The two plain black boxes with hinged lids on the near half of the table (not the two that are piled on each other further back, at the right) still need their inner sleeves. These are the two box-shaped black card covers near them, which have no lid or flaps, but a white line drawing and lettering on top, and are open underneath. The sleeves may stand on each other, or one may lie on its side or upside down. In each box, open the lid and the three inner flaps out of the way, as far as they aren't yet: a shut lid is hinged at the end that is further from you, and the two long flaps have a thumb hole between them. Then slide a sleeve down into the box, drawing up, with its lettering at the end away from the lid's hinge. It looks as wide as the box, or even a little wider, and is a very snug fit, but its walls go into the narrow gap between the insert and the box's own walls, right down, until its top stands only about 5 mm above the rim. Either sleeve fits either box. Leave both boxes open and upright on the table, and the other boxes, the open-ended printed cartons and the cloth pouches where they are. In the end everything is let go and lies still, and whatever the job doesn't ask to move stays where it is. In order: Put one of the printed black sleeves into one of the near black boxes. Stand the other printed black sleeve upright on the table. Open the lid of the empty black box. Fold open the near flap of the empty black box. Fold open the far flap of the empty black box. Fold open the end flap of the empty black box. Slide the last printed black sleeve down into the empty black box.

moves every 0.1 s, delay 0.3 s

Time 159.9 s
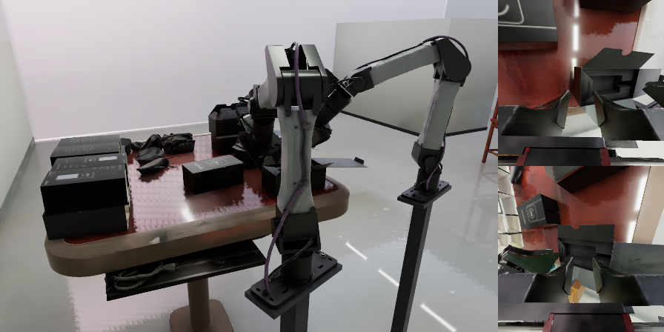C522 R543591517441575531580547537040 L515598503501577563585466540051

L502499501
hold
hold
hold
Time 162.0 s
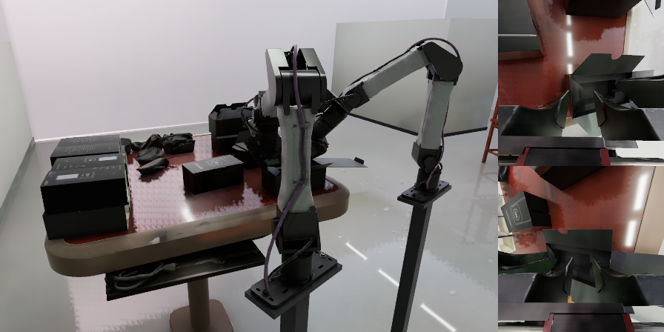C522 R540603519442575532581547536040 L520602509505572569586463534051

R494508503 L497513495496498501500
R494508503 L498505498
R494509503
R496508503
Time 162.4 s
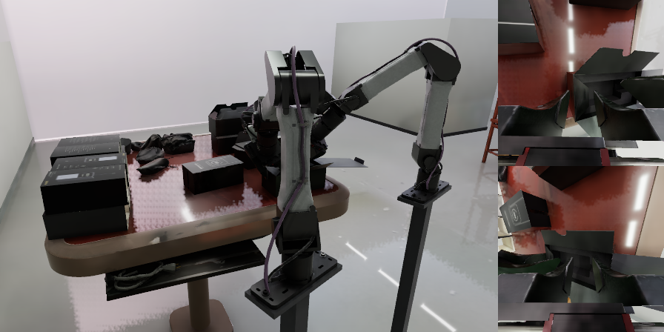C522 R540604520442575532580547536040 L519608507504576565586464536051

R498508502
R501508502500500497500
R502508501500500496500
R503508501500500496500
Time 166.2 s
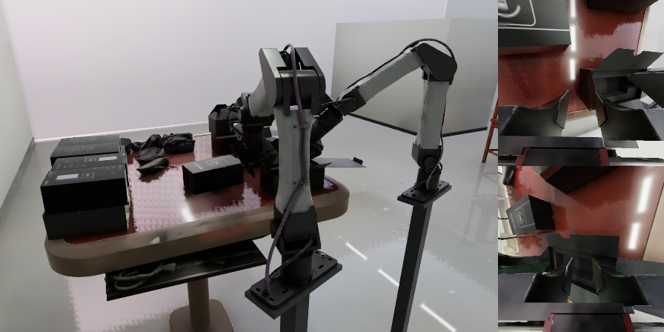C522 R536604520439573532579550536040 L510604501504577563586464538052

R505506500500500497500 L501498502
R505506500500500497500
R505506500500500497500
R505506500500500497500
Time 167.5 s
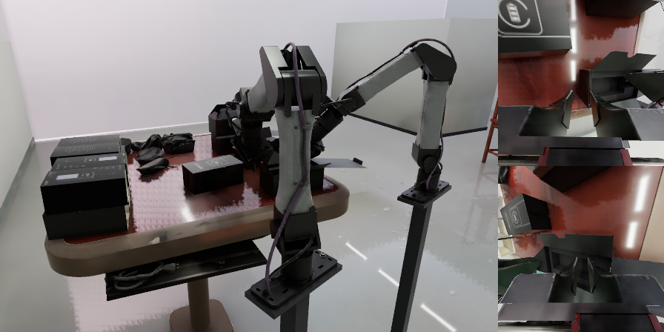C522 R539606520444576532582545536000 L508599503503576565586465537013

R501438494502500505500 L505463485500502496500
R499431493502500508500 L490482491501504496500
R498429491502500511500 L478499498502506496500
R499433489501500511500 L466513503502508497500
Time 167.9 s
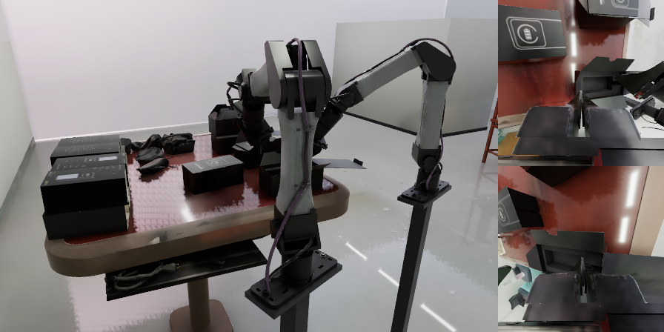C522 R542603520451581532585538535000 L509584502502573568587465535000

R498446491501500511500 L478515505501508498500
R481453495501498513500 L479516508503510498500
R465457498501495515500 L476513509505511499500
R450456499501493517500 L468511511507511500500
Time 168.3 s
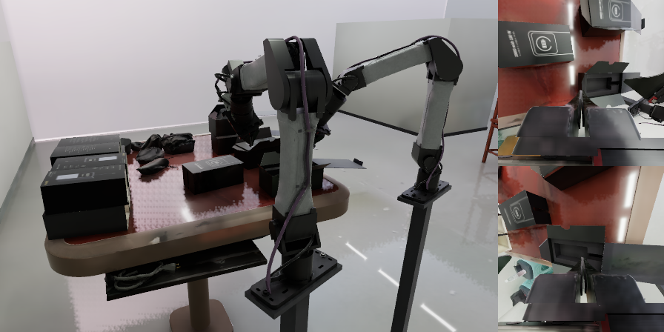C522 R543591518450580532585538536000 L499583501504572570586463534000

R457464497501493515500 L473509511506509501500
R454470498502490514500 L475509511507510501500
R449471501503489515500 L474509511508510502500
R438469505504487518500 L467510512510510502500
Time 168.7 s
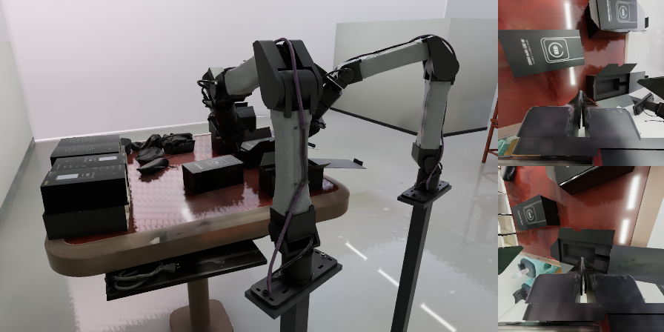C522 R536588519447579531583541539000 L489585501507570571588461529000

R448468504503489518500 L472511509508508501500
R449469504504488518500 L472510509508509502500
R445467504505487518500 L472509511509510502500
R436469507506486519500 L465510511510510503500
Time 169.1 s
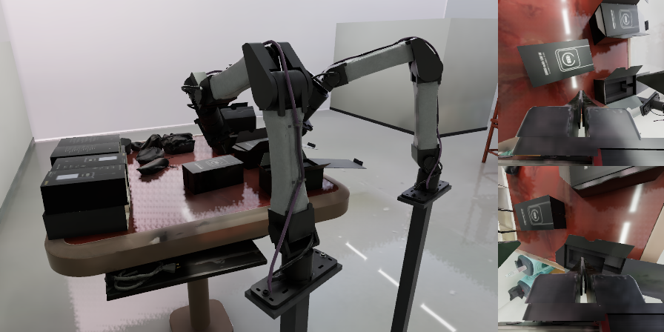C522 R526591520444578527579540546000 L480587501509566575589462523000

R448469504505489518500 L473511508508508502500
R450472505505488518500 L474513507508508502500
R449472505506487518500 L474512508509509503500
R442472508507486519500 L470512509510509503500
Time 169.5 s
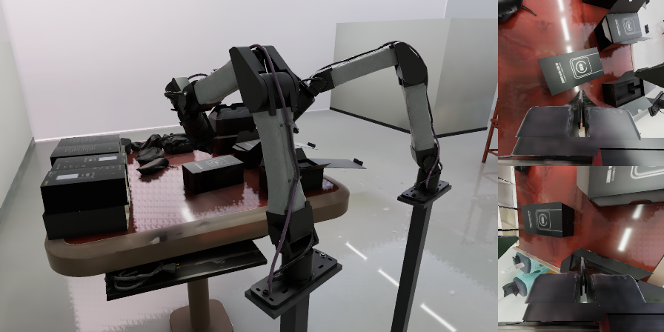C522 R514594523440576524573541555000 L469588502510562578591463517000

R452471505506489518500 L476512506508508502500
R458471504506490517500 L480513505507507502500
R461469503505491517500 L484511506507507502500
R459467504505491517500 L484512506506506502500
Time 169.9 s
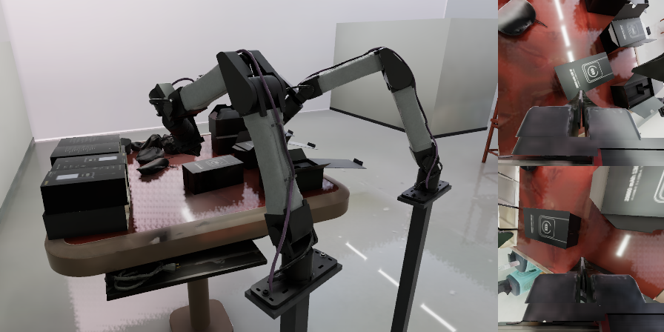C522 R505599526436574521567540562000 L460589503512557581593465511000

R462468504505492516500 L484513504505505501500
R466468503504493515500 L487514504504505500500
R469467502504493516500 L490513504504505500500
R470466501504494516500 L492513504504505500500
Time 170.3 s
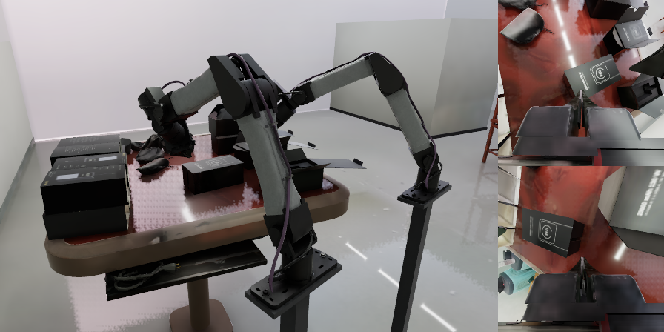C522 R500602527434572520563539567000 L455590503512554583594468507000

R470466501503494516500 L492513504504504500500
R469466501503494515500 L492513504503504499500
R469466502503494515500 L492513504503504499500
R472463501503495515500 L495513503503504499500
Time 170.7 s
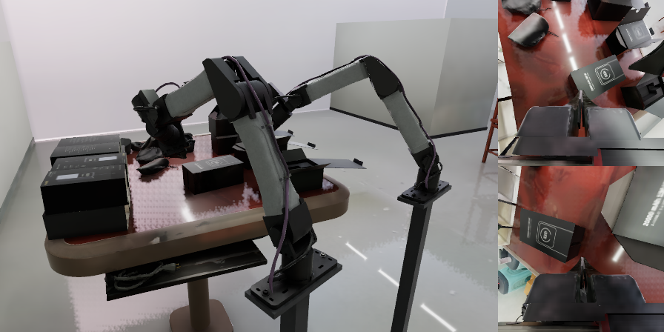C522 R498603528433572519560538570000 L452590503512552584595470505000

R476463500502496515500 L498514502502503498500
R477461499502497515500 L500514502502503498500
R477461498502497515500 L500514502501503498500
R477461498502497515500 L501514502501503498500
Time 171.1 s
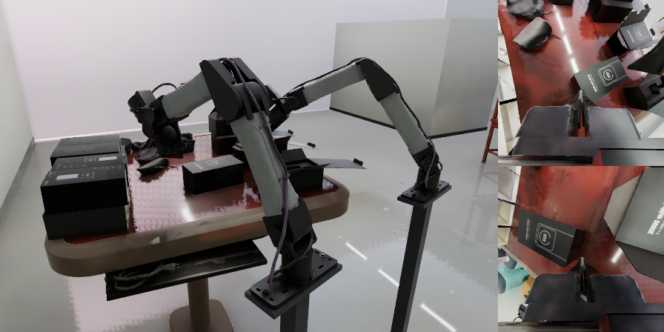C522 R496605529432571518559538572000 L450590504512551585595471504000

R477461498502497515500 L501515502501503497500
R479464498502497514500 L501514501501503498500
R484470499501498511500 L501510500
R490477498501499508500 L501504499
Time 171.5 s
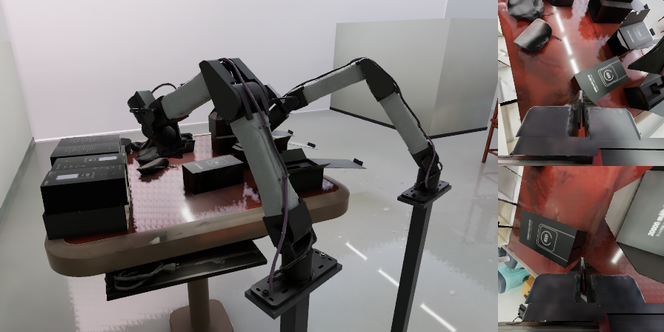C522 R494603529430569518557539572000 L450591504513550585595470503000

R494483498501499505500 L502502499
R498488499501500503500 L502503499
R500490499 L502503499
R500491499 L502504498
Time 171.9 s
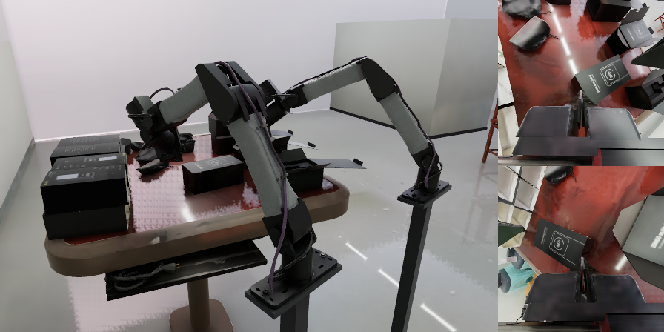C522 R490598529425563517553543573000 L450592504515549586595470501000

R501491500 L502504498
R501492501 L501503499
R501494501
R501497500
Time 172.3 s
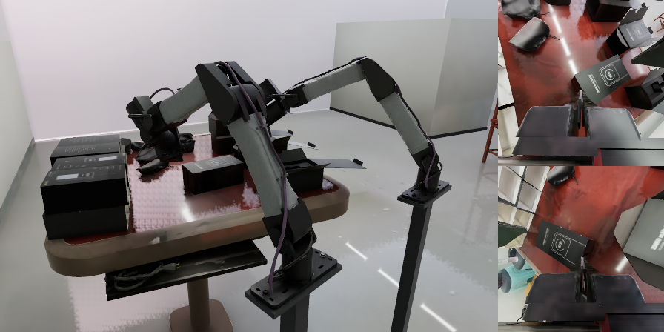C522 R489597529424563517552543573000 L450593504515549586595469501000

hold
R501503501
R501503500
R501503500
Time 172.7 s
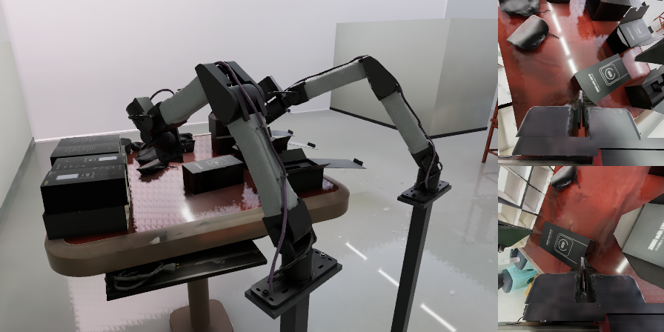C522 R489595529423561517551544574000 L450593504515549586595469501000

R501503500
R501503500
R501503500
R501503500
R501503500
R501512498 L500508500
R501519497499499499500 L501515499499499499500
R502522497 L501518499
R503528496 L501521499
R503530495499499497500 L500518500
R502527495 L499514501
R501527495 L499511502
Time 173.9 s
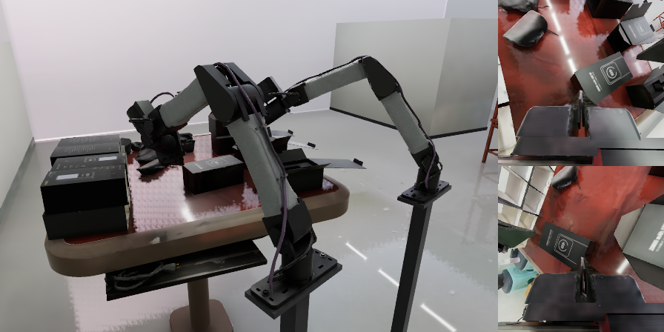C522 R489596529423561517551544574000 L451597504516550585595468501000

R502530495 L499511502
R503531495499499497500 L499510501
R503532495499499497500 L500511501
R504533496499499496500 L500511501
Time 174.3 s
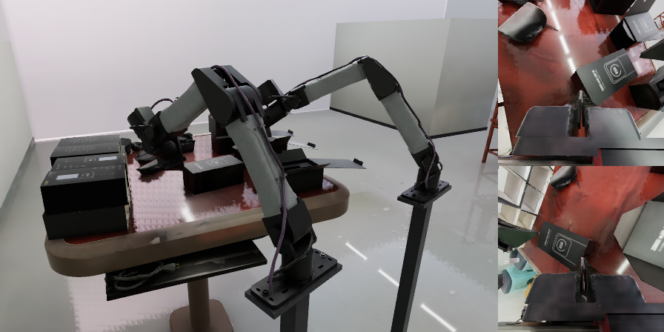C522 R489597529422560517551545574000 L451600504516550585595468501000

R504533496499499496500 L501511500
R504531496499499496500 L501510500
R504531496499499496500 L501507500
R504530496499499496500 L500505501
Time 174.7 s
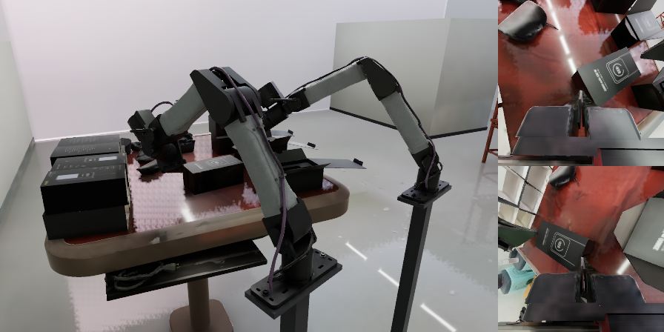C522 R489599529422560517550545574000 L451602504516550585595469501000

R503529496499499496500 L501505500
R504529496498499495500 L501505500
R504529496498499495500 L501505500
R504527496498499495500 L500504500
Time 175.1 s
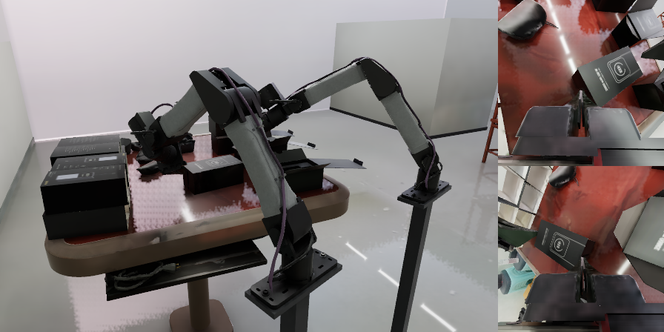C522 R489599529421559517550545574000 L451603504516550585595469501000

R503525496499499496500 L500502500
R502517497499499497500
R500506498
R498498499
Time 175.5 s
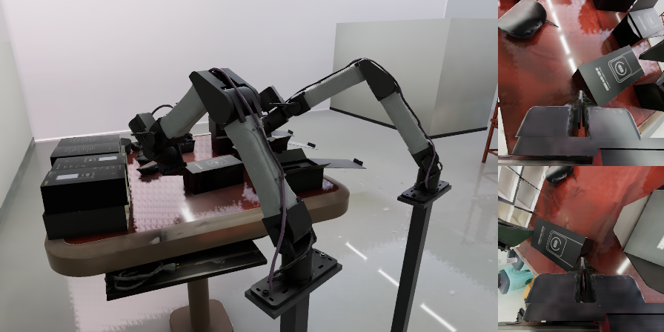C522 R490605528423562517551544574000 L451604504515550585595469501000

R498495500
R498495500
R498496500
R499496500
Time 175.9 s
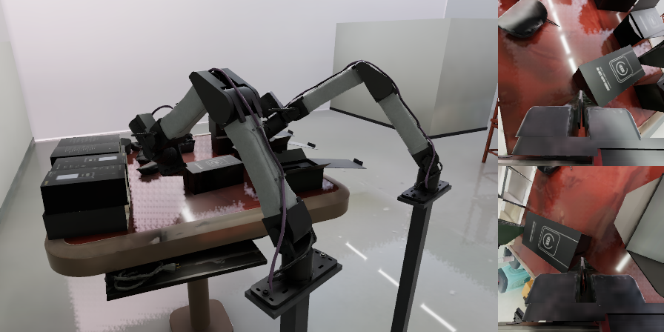C522 R491607528424563516552544574000 L450604504515550585595469502000

R499496500
R499496501
R499496501
R499496501
R499496501
R498493500 L501498501501500501500
R498490499 L502497501
R498492498 L502496502
R498494497 L501494503
R497498497 L503493504
R495499497500501499500 L505493505
R495499498 L505493505
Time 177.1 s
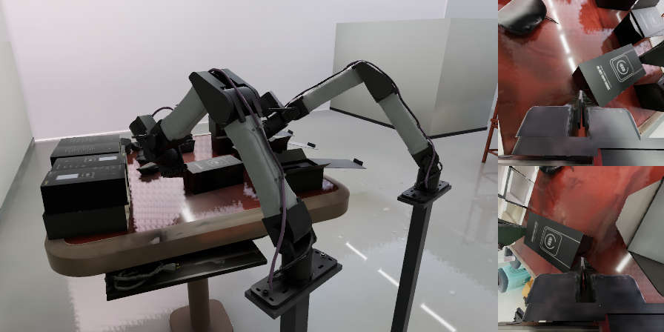C522 R490607527424563516551544574000 L451605503515550585595468502000

R495501498 L506491507502500503500
R497508498500501497500 L507489508502500503500
R497511498499502496500 L509489508502500503500
R497511497499502496500 L509486509502501503500
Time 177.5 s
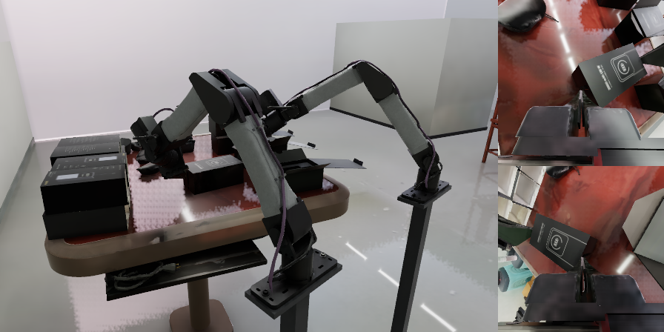C522 R488604526422560515549545575000 L452606504514550585595468503000

R499510498499502496500 L507484508503501503500
R500509497499502496500 L508483507503502502500
R500508497499502497500 L508482507503502502500
R500508497499501497500 L509482507503503502500
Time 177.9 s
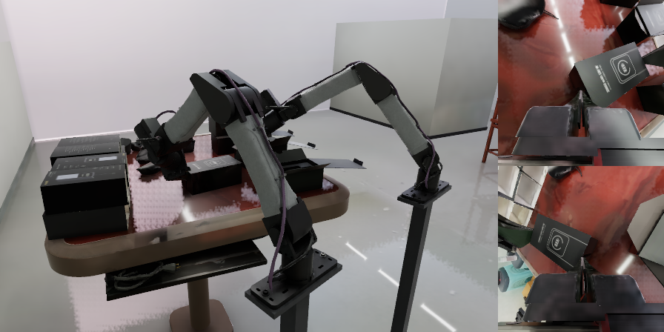C522 R487604525422561515549544575000 L452608504513552585595468505000

R500508497499501497500 L509482507503503502500
R500508497499501497500 L509482507503503502500
R501508497499501498500 L509482506503503501500
R501506497 L508483506503503501500
